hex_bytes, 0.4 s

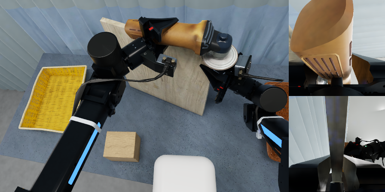R 87 516 343, -83 -33 46, -48 -1 -88, 17. L 4 391 375, 82 0 57, 6 -99 -9, 50. Camera 881, -15 88 44, 99 17 0

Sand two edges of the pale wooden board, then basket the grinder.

7F37F880280D7F581DFFF93F80477A8027F97FDED6
